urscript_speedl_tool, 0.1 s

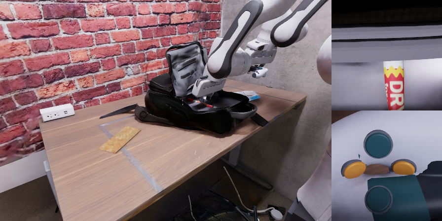R 467 166 928, -11 97 24, -91 0 -42, 67. L 192 283 795, -16 97 17, 75 2 66, 38. Camera 377, 0 40 92, 100 0 0

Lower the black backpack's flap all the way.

speedl(in_tool([0.000, 0.000, 0.000, 0.00, 0.00, 0.00]), a=5) # right
rq_move(56) # right
speedl(in_tool([-0.015, -0.081, -0.258, -0.08, -0.09, 0.02]), a=5) # left
rq_move(124) # left
